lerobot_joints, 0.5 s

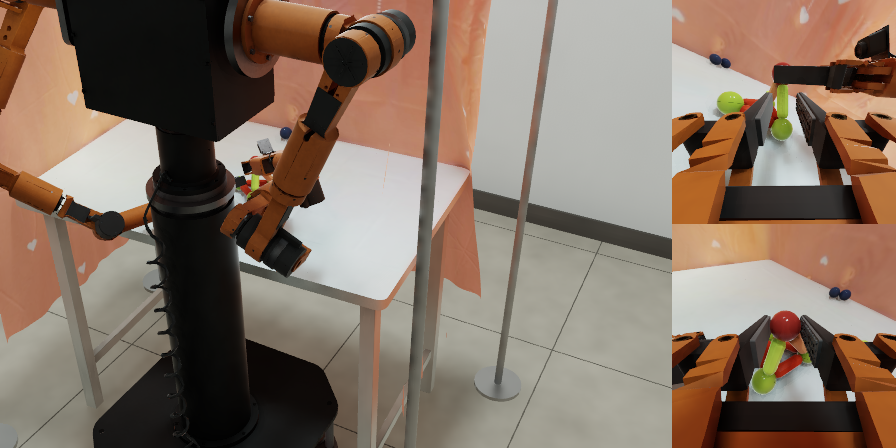R joints 86 -113 -92 -77 41 43 -87, 385 110 91, 56 69 -46, 80 -59 8, 34. L joints -58 -78 139 -85 -25 -46 7, 327 129 63, 88 -48 4, -43 -75 50, 27. Camera -1054 -867 1056, 74 39 -55, 47 -88 0
{"right_j1.pos": 85.9, "right_j2.pos": -113.5, "right_j3.pos": -92.5, "right_j4.pos": -77.5, "right_j5.pos": 40.8, "right_j6.pos": 42.6, "right_j7.pos": -86.8, "right_grip.pos": 46, "left_j1.pos": -57.5, "left_j2.pos": -78.3, "left_j3.pos": 139.1, "left_j4.pos": -85.0, "left_j5.pos": -24.7, "left_j6.pos": -45.9, "left_j7.pos": 6.8, "left_grip.pos": 38}

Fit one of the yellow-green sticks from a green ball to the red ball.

{"right_j1.pos": 85.9, "right_j2.pos": -113.5, "right_j3.pos": -92.5, "right_j4.pos": -77.5, "right_j5.pos": 40.8, "right_j6.pos": 42.6, "right_j7.pos": -86.8, "right_grip.pos": 39, "left_j1.pos": -56.3, "left_j2.pos": -77.6, "left_j3.pos": 139.0, "left_j4.pos": -86.0, "left_j5.pos": -24.6, "left_j6.pos": -46.2, "left_j7.pos": 7.1, "left_grip.pos": 39}
